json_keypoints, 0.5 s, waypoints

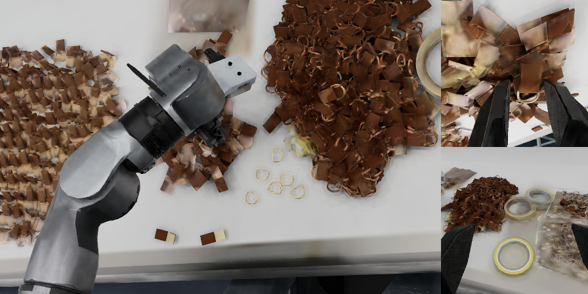R 160 -283 189, 89 35 -27, 35 -93 -6, 82. L 288 119 37, -21 17 -96, -68 -73 2, 27. Camera 152 -216 707, 15 43 -89, 7 -90 -42
{"right": {"points": [52.5, -325.7, 221.3, 141.8, -235.4, 191.7, 177.9, -330.9, 185.8]}, "left": {"points": [313.1, 98.7, 152.8, 272.1, 102.0, 37.7, 304.1, 136.1, 36.8]}}

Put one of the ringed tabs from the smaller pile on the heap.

{"right": {"points": [52.5, -325.7, 221.4, 141.8, -235.4, 191.8, 177.9, -330.9, 185.8]}, "left": {"points": [312.3, 98.6, 150.5, 280.7, 111.5, 35.1, 294.4, 126.0, 34.7]}}
